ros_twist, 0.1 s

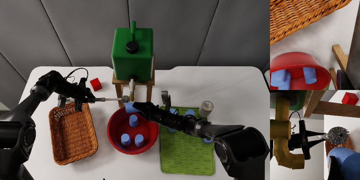R 358 0 192, 43 88 -19, -1 -21 -98, 35. L 407 203 156, 16 -43 -89, 98 -2 19, 14. Camera -6 -23 896, 54 4 -84, 5 -100 -2

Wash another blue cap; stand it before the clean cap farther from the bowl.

right_twist: {linear: {x: 0.000, y: 0.000, z: 0.000}, angular: {x: 0.00, y: 0.00, z: 0.00}}
right_gripper: {position: 0.000}
left_twist: {linear: {x: -0.013, y: -0.132, z: 0.023}, angular: {x: -0.03, y: 0.03, z: -0.03}}
left_gripper: {position: 0.000}
